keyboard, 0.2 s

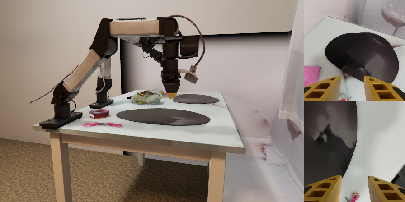R 71 111 749, 3 99 12, 3 12 -99, 34. L 104 -15 1424, 82 56 11, 14 -2 -99, 29. Camera 243, 0 18 98, 100 0 0

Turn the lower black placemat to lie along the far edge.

R> d7 f7 w5 k1 e1 j1
